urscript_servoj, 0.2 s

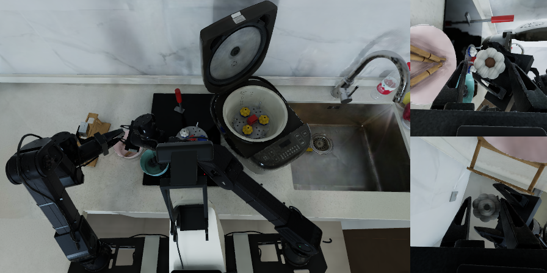R joints 59 150 -129 -8 -1 140, 369 259 345, 40 83 -40, -90 27 -35, 38. L joints 15 107 -19 -81 -63 -61, 362 266 346, 60 -76 -26, 4 -29 96, 54. Camera 20 -43 1116, 39 0 -92, -3 -100 -1
servoj([1.0308, 2.6115, -2.2574, -0.1417, -0.0163, 2.4483]) # right
rq_move(158) # right
servoj([0.2552, 1.8639, -0.3292, -1.4150, -1.0999, -1.0582]) # left
rq_move(120) # left

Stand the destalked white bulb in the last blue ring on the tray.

servoj([1.0294, 2.6141, -2.2549, -0.1421, -0.0153, 2.4477]) # right
rq_move(255) # right
servoj([0.2596, 1.8679, -0.3257, -1.4243, -1.0985, -1.0527]) # left
rq_move(115) # left
